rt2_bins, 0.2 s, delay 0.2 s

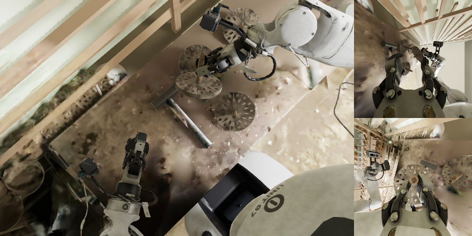R 421 -136 203, 40 76 -50, 37 -64 -67, 16. L 389 101 210, 60 -77 -19, -10 -31 94, 46. Camera 255 58 849, 17 -10 -98, -68 -73 -5

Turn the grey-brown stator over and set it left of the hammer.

0 133 141 128 155 142 121 255 128 120 129 112 133 126 158
